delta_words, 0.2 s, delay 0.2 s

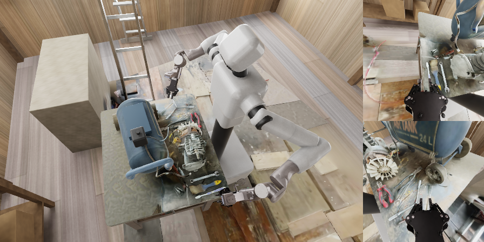R -78 1126 945, -26 66 -70, -89 11 44, 20. L 193 1096 246, -67 74 7, -17 -25 95, 24. Camera 1221, 0 84 55, 100 0 0

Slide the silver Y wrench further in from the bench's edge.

R left 19 up 21 away 32 tipnear 2 ccw 2 tipright 1 open 1 L right 0 tipaway 0 open 1
